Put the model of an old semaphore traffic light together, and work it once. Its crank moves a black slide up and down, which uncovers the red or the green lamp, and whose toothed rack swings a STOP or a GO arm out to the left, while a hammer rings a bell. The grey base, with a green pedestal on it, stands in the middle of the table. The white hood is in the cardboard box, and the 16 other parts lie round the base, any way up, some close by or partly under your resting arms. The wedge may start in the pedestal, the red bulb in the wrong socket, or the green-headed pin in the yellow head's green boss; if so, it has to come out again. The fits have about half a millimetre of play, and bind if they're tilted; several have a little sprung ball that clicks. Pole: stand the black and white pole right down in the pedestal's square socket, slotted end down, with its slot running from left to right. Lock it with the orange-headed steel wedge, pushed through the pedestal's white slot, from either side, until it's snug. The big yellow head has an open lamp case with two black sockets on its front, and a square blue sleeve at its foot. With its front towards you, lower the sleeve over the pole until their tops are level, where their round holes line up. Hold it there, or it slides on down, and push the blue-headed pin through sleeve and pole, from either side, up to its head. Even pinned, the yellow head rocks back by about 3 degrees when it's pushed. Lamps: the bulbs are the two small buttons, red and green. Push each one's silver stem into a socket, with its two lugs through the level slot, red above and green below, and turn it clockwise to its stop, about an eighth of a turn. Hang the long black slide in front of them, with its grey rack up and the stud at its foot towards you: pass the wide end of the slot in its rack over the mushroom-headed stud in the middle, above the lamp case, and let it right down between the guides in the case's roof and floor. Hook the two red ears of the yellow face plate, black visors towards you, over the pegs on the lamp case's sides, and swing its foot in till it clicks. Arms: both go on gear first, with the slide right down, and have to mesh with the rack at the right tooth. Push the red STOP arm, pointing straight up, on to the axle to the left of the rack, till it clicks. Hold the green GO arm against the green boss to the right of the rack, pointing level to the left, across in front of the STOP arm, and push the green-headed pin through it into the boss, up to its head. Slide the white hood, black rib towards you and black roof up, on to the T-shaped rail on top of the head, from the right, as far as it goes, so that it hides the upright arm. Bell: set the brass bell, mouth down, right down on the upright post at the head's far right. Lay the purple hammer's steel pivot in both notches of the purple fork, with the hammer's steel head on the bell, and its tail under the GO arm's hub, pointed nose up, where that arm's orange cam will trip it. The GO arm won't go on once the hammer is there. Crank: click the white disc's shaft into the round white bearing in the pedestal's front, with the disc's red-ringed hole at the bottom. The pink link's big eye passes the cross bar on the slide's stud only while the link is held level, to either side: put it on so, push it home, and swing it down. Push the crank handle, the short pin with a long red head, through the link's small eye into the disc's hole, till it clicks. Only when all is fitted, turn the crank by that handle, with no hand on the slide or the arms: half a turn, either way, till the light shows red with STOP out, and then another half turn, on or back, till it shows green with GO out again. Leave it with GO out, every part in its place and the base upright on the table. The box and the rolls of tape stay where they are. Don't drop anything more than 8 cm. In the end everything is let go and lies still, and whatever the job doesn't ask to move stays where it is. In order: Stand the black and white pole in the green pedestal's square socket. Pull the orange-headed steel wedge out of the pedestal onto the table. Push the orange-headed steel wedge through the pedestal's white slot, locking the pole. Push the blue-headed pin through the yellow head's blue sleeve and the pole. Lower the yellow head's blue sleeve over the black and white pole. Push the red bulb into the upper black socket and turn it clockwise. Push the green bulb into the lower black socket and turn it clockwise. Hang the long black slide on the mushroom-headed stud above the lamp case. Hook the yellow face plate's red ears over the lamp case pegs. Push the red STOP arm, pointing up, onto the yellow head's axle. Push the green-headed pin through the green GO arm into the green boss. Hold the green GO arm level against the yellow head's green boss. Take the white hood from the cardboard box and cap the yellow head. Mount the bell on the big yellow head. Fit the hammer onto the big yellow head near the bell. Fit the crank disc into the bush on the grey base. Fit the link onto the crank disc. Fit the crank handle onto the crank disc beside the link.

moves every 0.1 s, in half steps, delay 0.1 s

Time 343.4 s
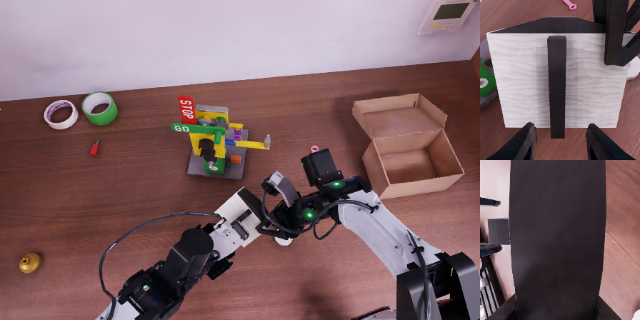C562 R509700315424564495546559566036 L492696311545560566565528429034

L494500506
L497504510
L499508514
L503514516
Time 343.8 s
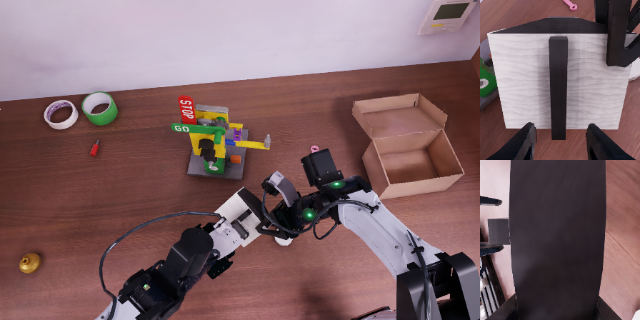C562 R509700315424564495546560566036 L492696312545560566566528430034

L505516516
L503514514
L503512514
L503510514
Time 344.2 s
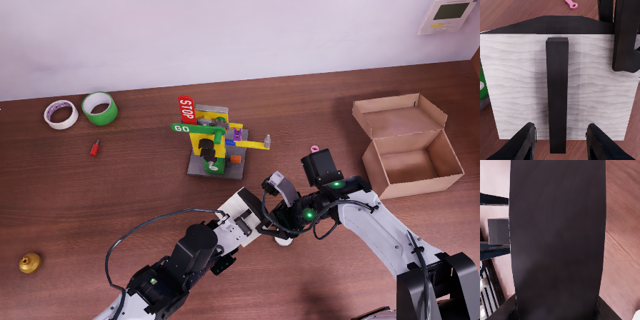C562 R509700315424564495546560566036 L494699314545560566565528430034

L503510514
L501506512
L499502510
L500498508
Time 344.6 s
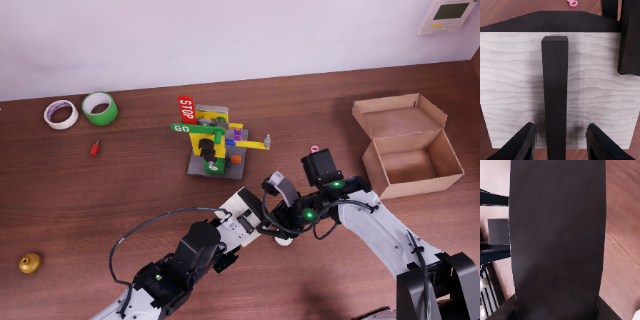C562 R509700315424564495546560566036 L495701315545561565565528429034

L498496508
L498494506
L498494506
L498494506
L500494506
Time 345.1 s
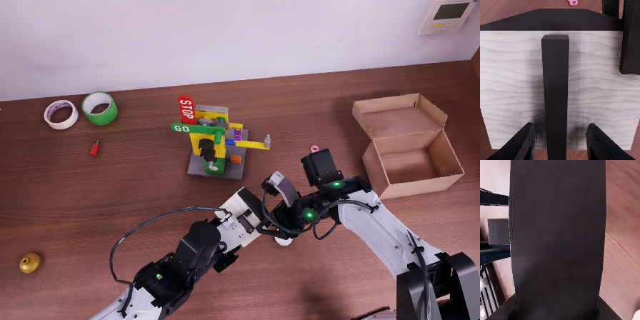C562 R509700315424564495546560566036 L494701316545561565565528430034

L500494504
L502494504
L502494504
L502494502
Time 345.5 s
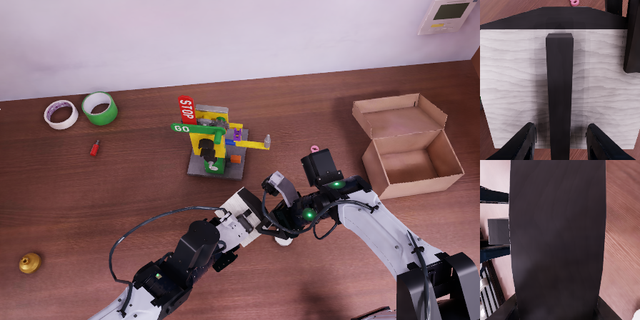C562 R509700315424564495546559566036 L494701316545561566565528430034

L502494502
L502494502
L502494502
L502494502
L502494502
L502496502
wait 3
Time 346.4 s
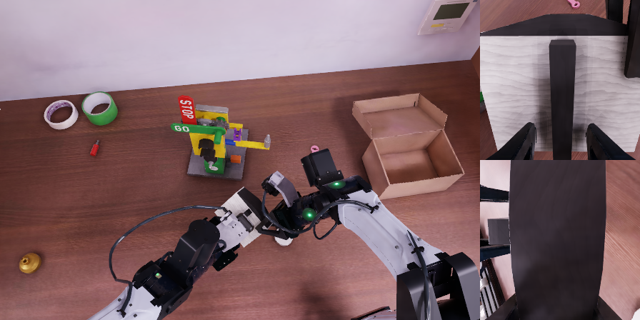C562 R509700315424564495546559566036 L495700316545560566565528430034

L500502500500500500465
L500502500500500500465
L500502500500500500488
L500500500500500500489
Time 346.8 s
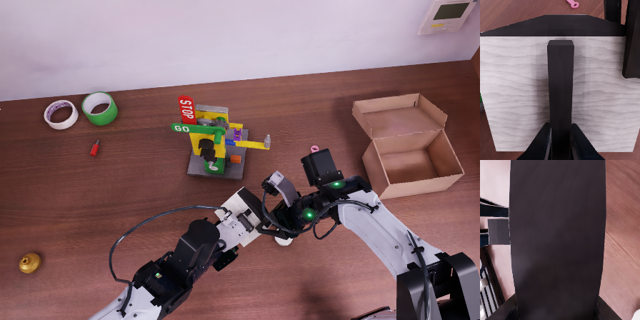C562 R509700316424565496546559566036 L495700316545560565565528429012

L500502500500500500489
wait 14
L480494501
L460488502
L418472495
R504500502 L380458493
R514506507506498496490 L351452483508492502490
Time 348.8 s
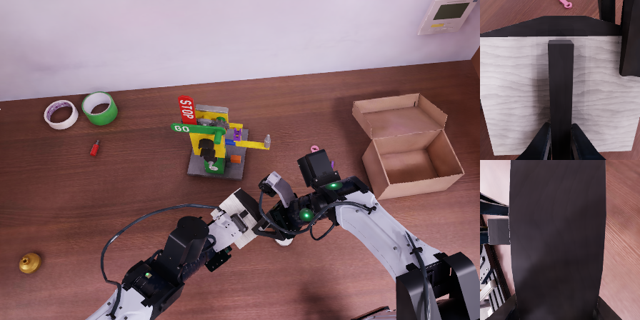C562 R505697313419559491540565565036 L490696313554560559560522423013

R529522516509504487490 L331460478510482507490
R547542525509510477490 L323468473517470515490
R568564540512520463490 L317480475522458525490
R587582559513530453514 L336472520526442540490
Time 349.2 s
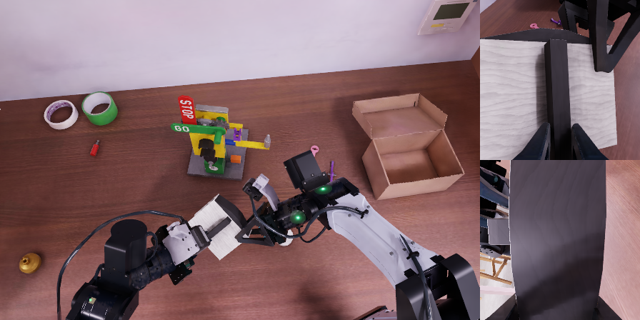C562 R501692309415550485529569566035 L472685305561552559561517423000

R565566546512522463512 L407442538526458538500
R523528515507504482511 L489408553521476523500
R512516507500502492500 L514386569521472515500
R500500500500500500500 L500500500500500500500
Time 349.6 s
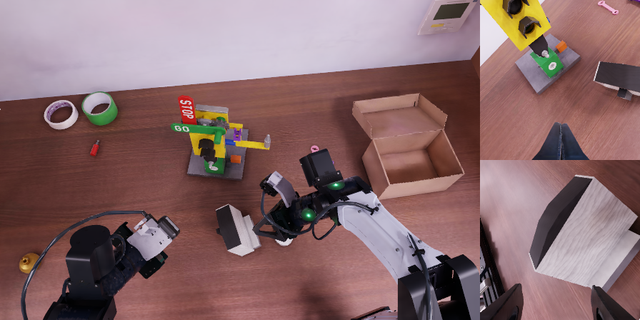C562 R509699315424564495545558567047 L465671313542549576568539438000

R500500500500500500500 L500500500500500500500
L507512488498506500500
L522490495502508500500
R496498498 L506492498
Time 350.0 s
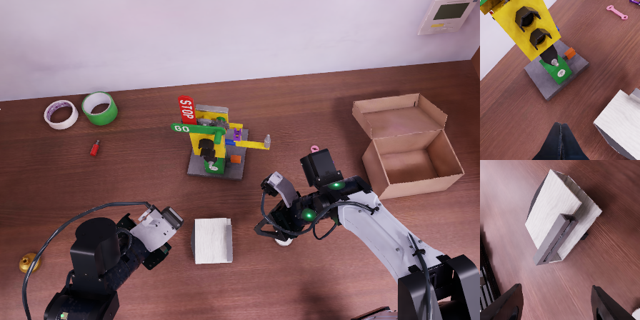C562 R509700315424565496546557568047 L464673314541550576569538438000

R496496498 L498496500502500500500
R496496498 L496498500
R496496498
R496496498
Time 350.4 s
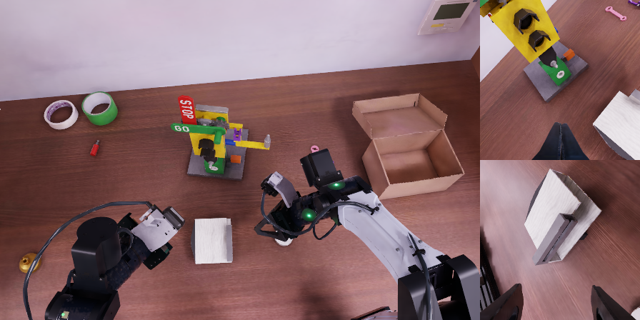C562 R509700315424565496546557568047 L464673314541549577569538438000

R496496498
R496496498
R498498498
hold
hold
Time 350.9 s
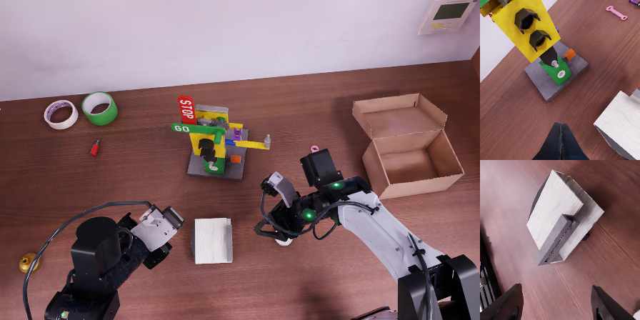C562 R509699315424565496545558568047 L464673314541549577569539438000

L500504498
L500504498
L500504498
L500504498
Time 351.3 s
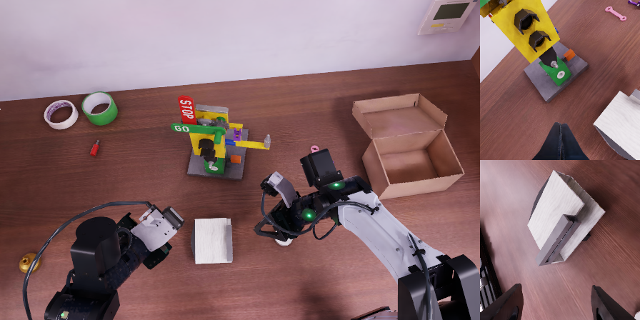C562 R509699315424564496545558567047 L464673314542550576568538438000

L500504498
L500504500
L500504500
L500504498
hold
hold
L500504500
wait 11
R507494508508504502500 L508506498488492501531
R517488517516508505500 L518510497478486501531
R536472536534518508500 L530510502462470502518
R549452551547526513500 L533498510454452503500
R559442558555530513500 L533494516448438505500
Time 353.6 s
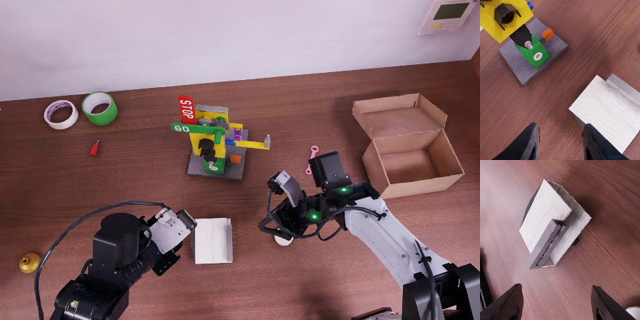C562 R513697320421560511549550572047 L471680310536570562569525432030

R563444558555532513500 L529496522446428505500
R565448556553532513500 L533498524446424505500
R565450554551532515500 L541496523448426503500
R563450552551532515500 L549500521450428503500
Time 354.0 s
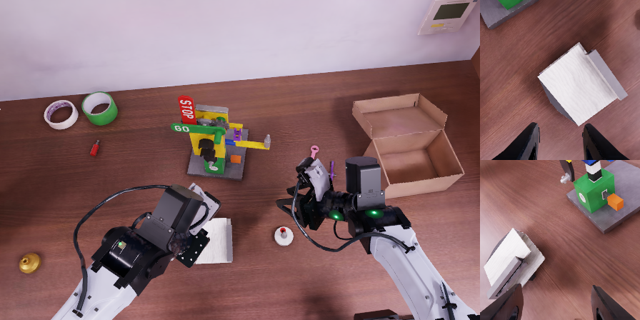C562 R524688332422544545559527576047 L476685309511593534585509449030

R563450550549532517500 L557504518448430501500
R561454548545530517500 L561506516446430501500
R561458546541530519500 L567512512444432499500
R548472535529524516500 L568522506448438497500
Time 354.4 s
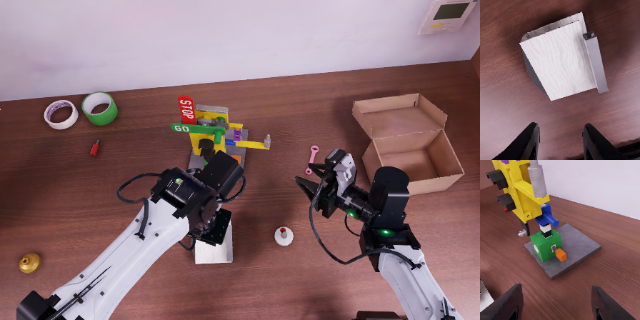C562 R535677342429515569570504571047 L483689310496600500597504478030

R538492526513518515500 L566534502452444497500
R525504518501512510500 L552536497468458496500
R517504511498510506500 L540536494482472495500
R510502507498508504500 L526518498494484496500
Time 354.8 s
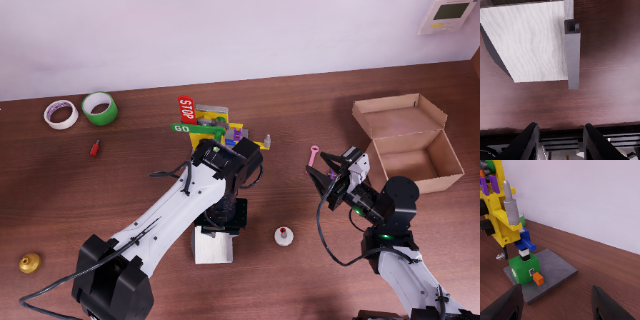C562 R538676344433507574574505567047 L490696309497597477600503499030

R510500507500506502500 L516510501498490498500
R510498507500506500500 L510508503
R508498506 L508508502
R508498506 L508508502
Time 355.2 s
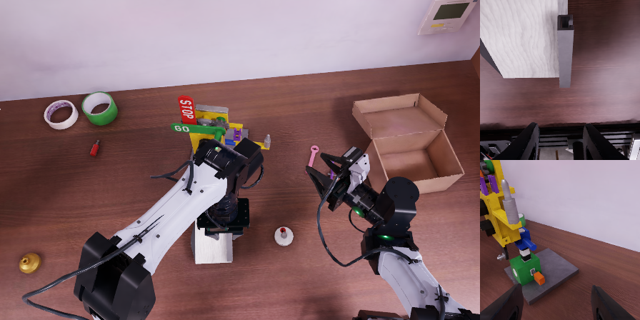C562 R538676344433507574574505567047 L491696309499597476600501502030

R508498506 L508510504
R506498506 L506508502
R504498504 L506504500
L504500500
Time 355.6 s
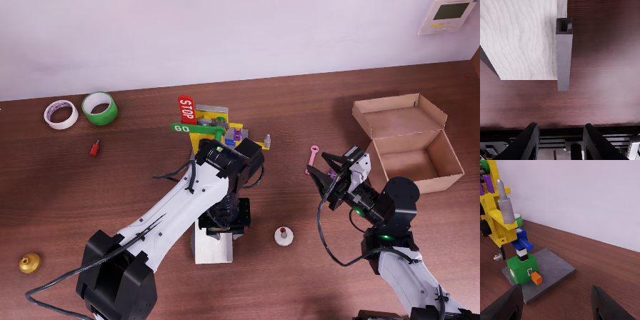C562 R539676345434507575575505566047 L491697309499597476600502503030

hold
hold
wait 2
L500514500
L500528498498500498500
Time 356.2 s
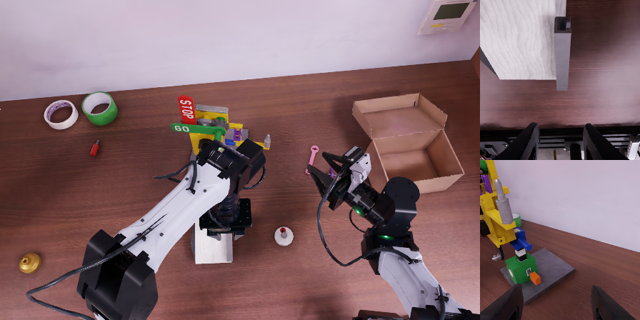C562 R539676345434507575575505565047 L492697309500597477600501503030

L497552486
L495564478
L493548478
L495538478
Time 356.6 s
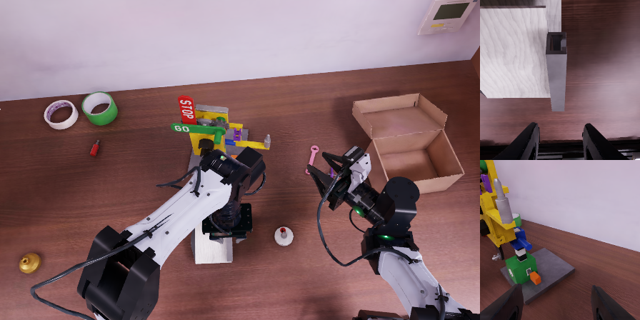C562 R539676345434507575575505565047 L492707308500597476600501503030

L497536482
L495528484
L495514486
L496504492
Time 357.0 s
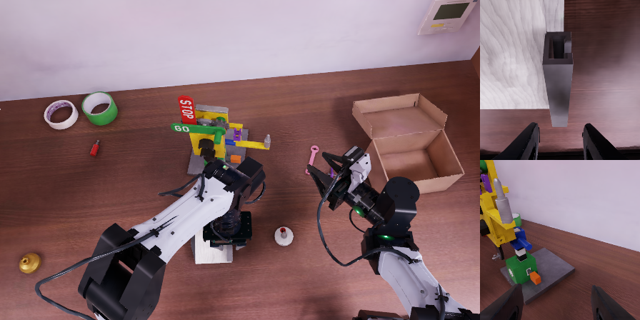C562 R539676345434507575575505565047 L492711307500597476600501503030

L496502492
L496500494
L496506492
L498510492
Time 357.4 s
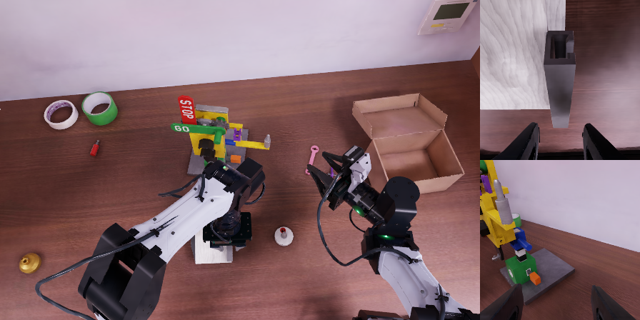C562 R539676345434507575575505565047 L492712306499597475600501503030

L498516492
L500518492
L498512492
L498512494
